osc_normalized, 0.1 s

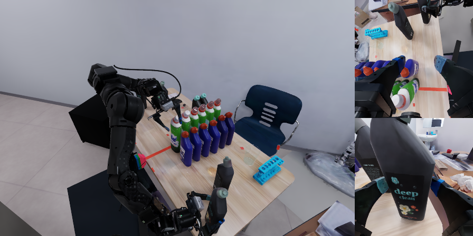R 168 -466 141, 96 -27 -7, -28 -96 -1, 75. L 188 -152 302, 13 -71 -70, -97 7 -25, 55. Camera -120 -639 784, 44 66 -60, 83 -55 0

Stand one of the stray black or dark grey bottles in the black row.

[0.000, 0.000, 0.000, 0.004, -0.002, 0.004, 0.25, 0.000, 0.000, 0.000, 0.000, 0.000, 0.000, -0.20]
